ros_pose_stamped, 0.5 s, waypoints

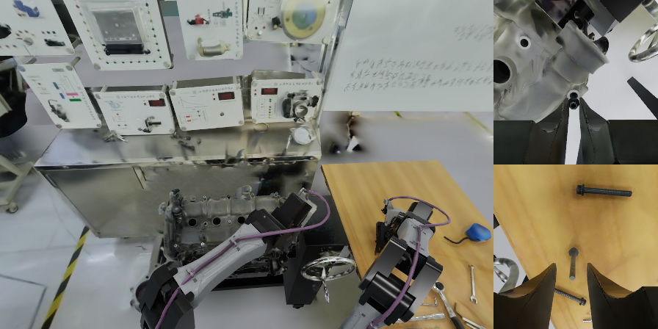R 305 -514 54, 34 -9 -94, -28 -96 -1, 31. L 318 -158 176, 48 -33 -81, -71 -69 -14, 10. Camera -50 -34 888, 70 -4 -72, -7 -100 -1
right_pose: {position: {x: 0.3052, y: -0.5135, z: 0.0537}, orientation: {x: 0.974, y: -0.140, z: 0.178, w: 0.019}}
right_gripper: {position: 0.0312}
left_pose: {position: {x: 0.3181, y: -0.1581, z: 0.1761}, orientation: {x: 0.868, y: -0.391, z: 0.301, w: 0.056}}
left_gripper: {position: 0.0100}

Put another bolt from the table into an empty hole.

right_pose: {position: {x: 0.3047, y: -0.5098, z: 0.0739}, orientation: {x: 0.973, y: -0.143, z: 0.182, w: 0.003}}
right_gripper: {position: 0.0000}
left_pose: {position: {x: 0.3129, y: -0.1570, z: 0.2099}, orientation: {x: 0.875, y: -0.379, z: 0.287, w: 0.092}}
left_gripper: {position: 0.0420}
